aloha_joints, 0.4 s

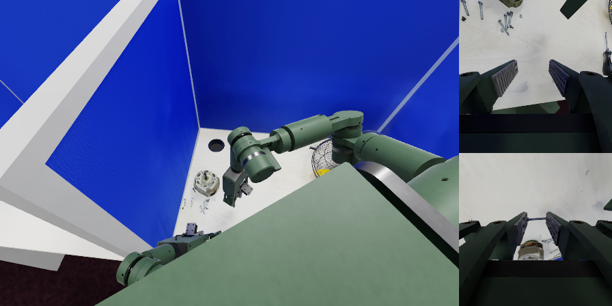R joints 147 -74 6 105 58 -94 59, 364 -209 99, 0 0 -100, -45 89 0, 34. L joints -65 -118 154 -99 25 79 -18, 303 -77 79, 18 -50 -85, -54 -77 34, 56. Torso joints 270. Base. Head -30 55. Camera 106 -34 828, 50 -29 -82, -49 -87 1
[-1.129, -2.066, 2.684, -1.736, 0.444, 1.387, -0.321, 0.65, 2.561, -1.289, 0.113, 1.833, 1.019, -1.649, 1.030, 0.40, 0.270, 0.000, 0.000, 0.000, -0.522, 0.961]

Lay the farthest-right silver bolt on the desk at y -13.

[-1.129, -2.066, 2.684, -1.736, 0.444, 1.387, -0.321, 0.66, 2.547, -1.259, 0.143, 1.900, 1.019, -1.692, 1.005, 0.26, 0.270, 0.000, 0.000, -0.001, -0.521, 0.958]
